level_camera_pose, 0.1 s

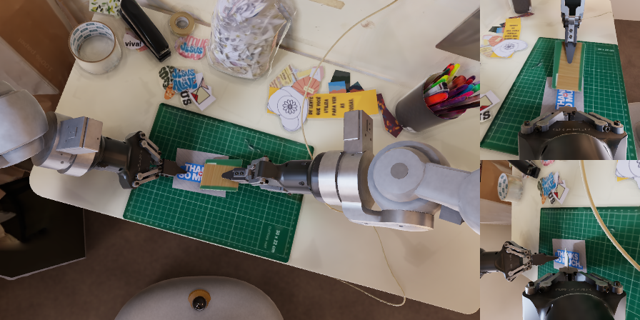R 46 643 105, -70 70 12, 69 71 -11, 2. L -29 686 116, 73 68 -6, -8 0 -100, 0. Camera 700, 10 97 20, 99 -11 0
R511661276430570512569571489002 L493671279573568494492500400000

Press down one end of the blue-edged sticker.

R511663277430570512569571489000 L492673279573568495493500400000
